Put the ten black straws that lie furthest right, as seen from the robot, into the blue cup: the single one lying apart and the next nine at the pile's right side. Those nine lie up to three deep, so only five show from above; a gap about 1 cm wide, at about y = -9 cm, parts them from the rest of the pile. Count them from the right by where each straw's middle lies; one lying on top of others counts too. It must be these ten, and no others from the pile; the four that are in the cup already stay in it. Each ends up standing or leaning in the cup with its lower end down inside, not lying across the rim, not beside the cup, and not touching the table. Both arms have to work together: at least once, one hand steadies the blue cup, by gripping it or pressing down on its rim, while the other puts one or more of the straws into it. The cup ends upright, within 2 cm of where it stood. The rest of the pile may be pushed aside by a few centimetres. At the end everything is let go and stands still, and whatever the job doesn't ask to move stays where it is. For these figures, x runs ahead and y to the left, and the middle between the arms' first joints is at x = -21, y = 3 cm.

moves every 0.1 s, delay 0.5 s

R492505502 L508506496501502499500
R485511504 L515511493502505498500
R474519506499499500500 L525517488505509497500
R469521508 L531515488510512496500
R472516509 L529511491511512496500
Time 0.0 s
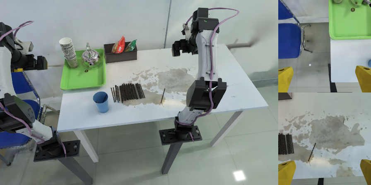C552 R555639422496587550599498512094 L377643397494589545599501513094

R473515511503503500491 L527508495512514496500
R474516512503503500491 L525508499512515495500
R472518512503503500495 L525510498511516495500
R471523513502503501494 L525509498512517495500
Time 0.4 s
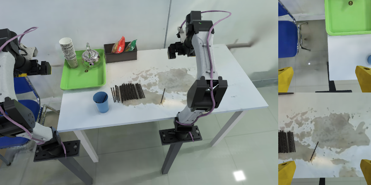C552 R548646423494589545599499516094 L383651393499590544600498508094

R470525515501503501494 L525507499513518495500
R471525516500502500500 L524506499513518495500
R470526515500502500492 L523505499513519495500
R470528514500501500492 L522505499513519494500
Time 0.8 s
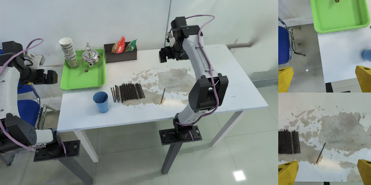C552 R538653424494589545598498518086 L390656389508586551600493496094

R471528513 L520505499513518494500
R471529513500501500492 L520504499513518494500
R471530513499501500492 L520504499513519494500
R472530513499501501495 L519503499513518495500
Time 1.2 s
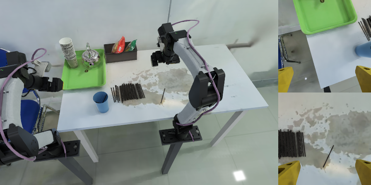C552 R528662427493590542598498519077 L396661387520581555597489480094

R473532512499500501491 L519503499513519494500
R473534510499500500492 L519503498514519494500
R473533510499499500500 L518502498514518494500
R475536509499499500493 L518502497514519494500
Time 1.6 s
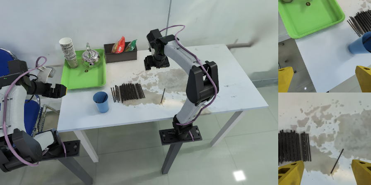C552 R518671429493592539598498521065 L401666385533575558593485466094

R477538509498499500493 L519501498514519494500
R479538508 L518501498514518494500
R480540508499499501500 L518503497514519493500
R482541506 L516503497514519493500
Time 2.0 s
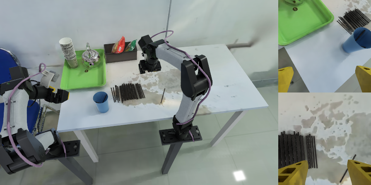C552 R510682431493593536597499523057 L405671384545568557586483452094

R485539506500500501500 L515503497513518493500
R488536505 L517505496514520492500
R490533504 L518506495516521491500
R493522503 L514502496513516492500
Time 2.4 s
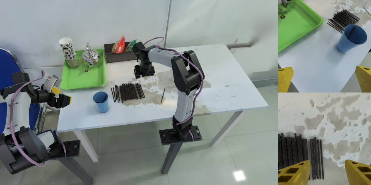C552 R504694433493594533597499524050 L409673383557560556577485438094

R494512503 L514503496514517491500
R495505503 L514503496515518491500
R496503501 L513501496513515492500
R497504499 L512502496512513492500
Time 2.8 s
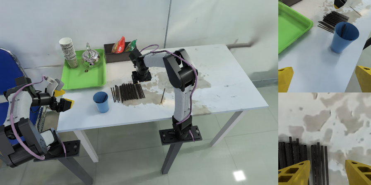C552 R501706434493595532597499525050 L413678383569553549564487424094

R498504498 L512500495511512492500
R498504498 L511499495510511491500
R499504498 L511500495508510491500
R499504498 L509496496507507492500
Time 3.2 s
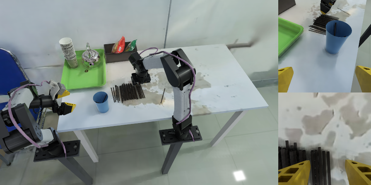C552 R500708435492594533597500524050 L415683383579545541550490414094

R499504498 L509495496506506493500
R499504498 L508496496504505492500
R499504498 L508497496503506492500
R499505498 L508497497502505492500
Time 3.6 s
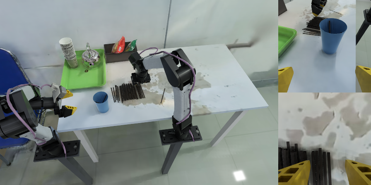C552 R500708435492594533597500524050 L416686383585540535540495409094

R499504498 L507493497502503493500
R500503498 L505490499502501494500
R500502499 L504488499501500494500
R501502499 L504489499500499493500
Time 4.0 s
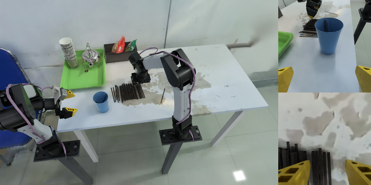C552 R500708435492594533597500524050 L417688383587537531534499406094

R501502499 L504489499499499493500
R501502499 L504489499498499493500
R500502499 L504489499498499493500
R501502499 L504489499498498493500
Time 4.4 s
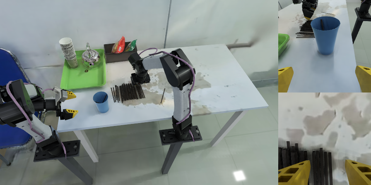C552 R499709435492594533597500524050 L418689382589536529531502405094

R501502499 L504489499498498493500
R501502499 L504489499498498494500
R500502499 L504489499498499494500
L504490499498499494500
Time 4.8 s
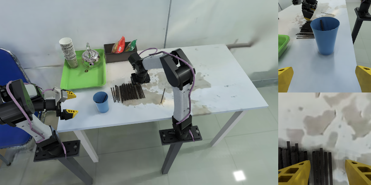C552 R499709435492594533597500524050 L418689382589535529530503405094

L504490499498499494500
L504490499498499494500
R501503499 L504490499498498494500
R501504499 L504490499498498494500
R501506499 L504490499498499494500
R500508500 L504490499498499494500
R500509501 L504490499498499494500
R500509501 L504490499498499494500
R500508501 L503490499498499494500
R500507501 L504490499498499494500
R501507499 L504490499498499494500
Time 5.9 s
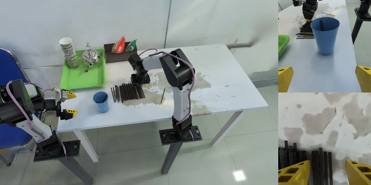C552 R500711434492594532597500524050 L418689382589535529530503405094

R502507498 L504490499498498494500
R502506497 L503490499498498494500
R503506496 L504490499498499494500
R503506496 L504490499498499494500
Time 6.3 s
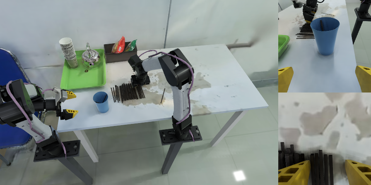C552 R499713435492594533597500524050 L418689382589535529530503405094

R503506496 L503490499498498494500
R503507496 L503490499498498494500
R503506496 L504490499498499494500
R503506496 L504490499498499494500
